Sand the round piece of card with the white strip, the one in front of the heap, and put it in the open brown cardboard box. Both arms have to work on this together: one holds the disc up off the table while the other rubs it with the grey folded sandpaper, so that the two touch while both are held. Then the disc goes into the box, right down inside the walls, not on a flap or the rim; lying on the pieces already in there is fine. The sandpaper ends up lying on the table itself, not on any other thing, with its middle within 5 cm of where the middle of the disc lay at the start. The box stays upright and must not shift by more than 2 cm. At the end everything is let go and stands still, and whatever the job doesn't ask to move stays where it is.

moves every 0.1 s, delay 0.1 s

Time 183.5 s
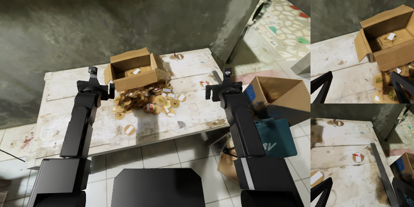C562 R577633347509554583598482501099e583607230 L439630346491554584599515500099e433608229

B520504497
B520504497
B520505497
B520505497
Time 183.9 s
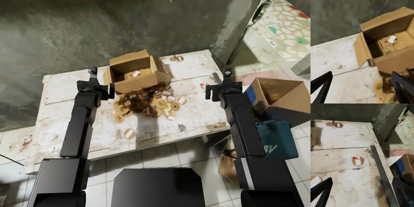C562 R577633347509554583598482501099e583607230 L439630346491554584599515500099e433608229

B520505497
B520505497
B519504496
B519504496
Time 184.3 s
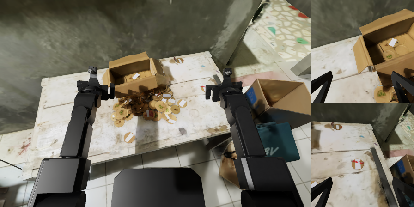C562 R577633347509554583598482501099e583607230 L439630346491554584599515500099e433608229

B519504497
B520504497
B520504497
B520504497
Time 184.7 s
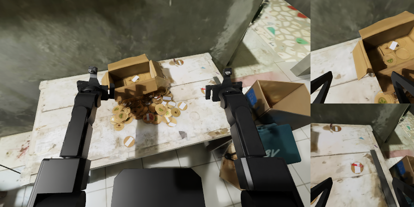C562 R577633347509554583598482501099e583607230 L439630346491554584599515500099e433608229

B520504497
B520504497
B520504497
B520504497
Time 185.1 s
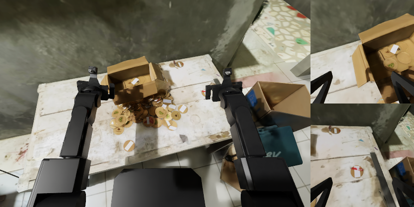C562 R577633347509554583598482501099e583607230 L439630346491554584599515500099e433608229

B520504496
B520504496
B520504497
B520504497
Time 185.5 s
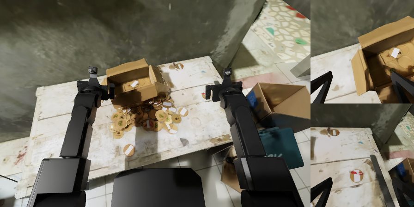C562 R577633347509554583598482501099e583607230 L439630346491554584599515500099e433608229

B520504497
B520504497
B520504497
B520504497
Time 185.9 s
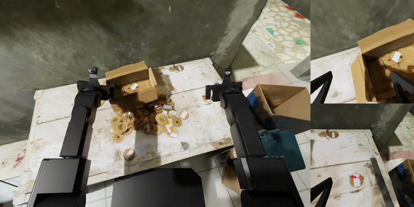C562 R577633347509554583598482501099e583607230 L439630346491554584599515500099e433608229

B520504497
B520503496
B520503496
B515502498
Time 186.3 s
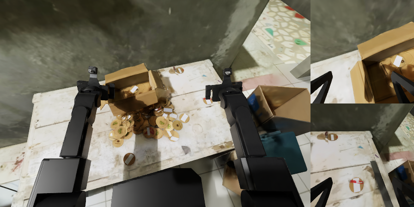C562 R577633347509554583598482501099e583607229 L439630346491554584599515500099e433608229

B510501499
B506500499
hold
hold
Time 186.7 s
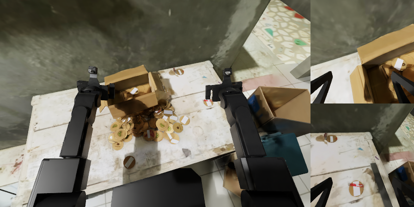C562 R577633347509554583598482501099e583607229 L439630346491554584599515500099e433608229

hold
hold
R493501488496498500460 L505500486495504502476
R485502476493497500460 L511501472491508503476
R481500471494496500462 L512497468493509504487
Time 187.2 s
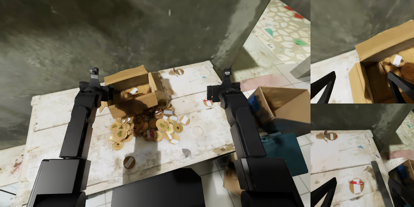C562 R575634343509559580598481503065e583608227 L442631342495560580599516494073e432608226

R480501470494495500482 L511499466492508505500
R479499471493495500500 L513498466491509505500
R480499473494496501500 L514497469493509504500
R480500473494495501500 L512499469492509504500
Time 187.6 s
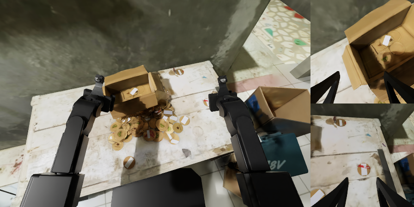C562 R569635332505567574598481510046e583608220 L446633329499570571596520481074e429607219

R478503470493495501500 L513502466491510504500
R478503472494496501500 L512501469492509504500
R478505472493496502500 L512503468491509504500
R477506471492495502500 L515504467491510503500
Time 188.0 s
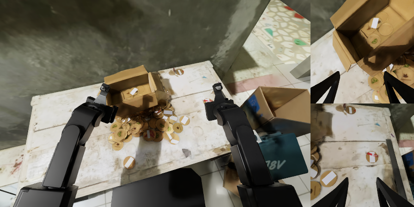C562 R563637321501575566597483517046e583608213 L451635316503580560592521467074e425605213

R479505472493495501500 L513505468492509503500
R479507472493496501500 L512508467491509504500
R478509471493496501500 L513509467490510504500
R478510473493496502500 L512508470491510504500
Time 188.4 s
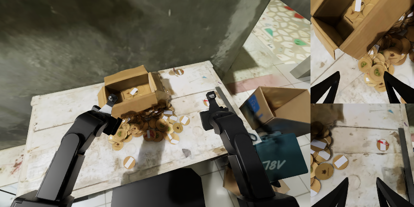C562 R557640311498581558596485523046e582607208 L456638305506587549587520455074e423604209

R480512472493495501500 L512511469491509504500
R480513472492495501500 L512513467491510504500
R481513473492496501500 L512513468491509503500
R480515474493496501500 L510516469490509503500
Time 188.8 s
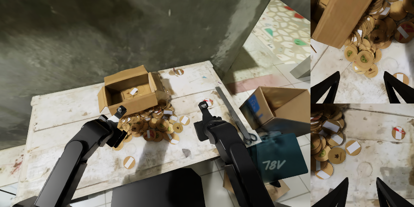C562 R551645300494587549595489530046e580607203 L461643294506593537580517443074e421603206

R480517474492496501500 L511517470489510504500
R482519474492496501500 L509519471490509504500
R483521475492496501500 L509524470489509504500
R485525474491496500500 L506528468488509505500
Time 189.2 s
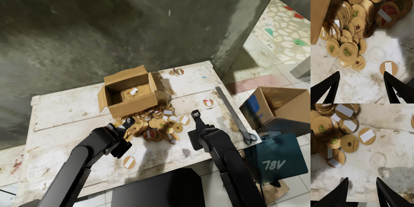C562 R545650292491591541593493536046e579606199 L466648284506597524572513431074e421603205

R485525475491496500500 L505527471489508505500
R489517482493497500500 L501519480492505503500
R492515486494498500500 L501517484493504503500
R492515488495498501500 L500517485493504503500
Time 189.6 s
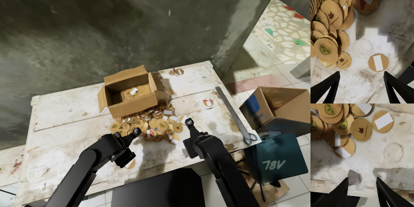C562 R541657285490594532591496541046e578606198 L469656276504599513565507424074e421603206

R491516487495498501500 L502517486494504502500e496499506
R492513489496499500500 L502514489495503502500
R493511490496499500500 L499511491496504503500
R493510490496499501500 L498509495497503502500
